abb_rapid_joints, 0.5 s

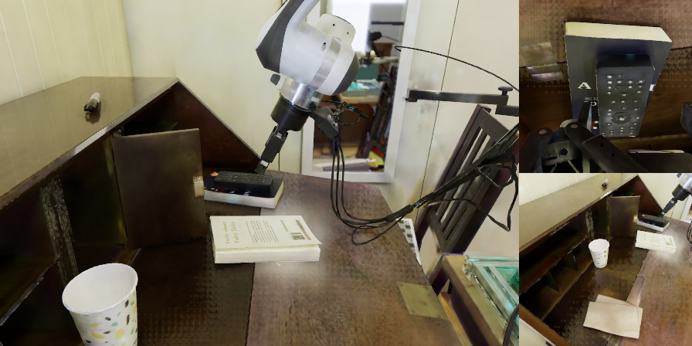R joints -14 20 -27 -122 59 152 -81, 498 -398 92, 44 -2 -90, 11 99 3, 83. Camera 443 396 428, 7 -91 -41, -100 -8 0
MoveAbsJ [-13.6,20.3,-27.3,-122.3,58.5,151.6,-80.6], vmax, fine, tool0;
g_MoveTo 83.2;

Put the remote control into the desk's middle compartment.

MoveAbsJ [-14.3,20.7,-26.0,-122.5,58.5,154.3,-81.4], vmax, fine, tool0;
g_MoveTo 82.9;
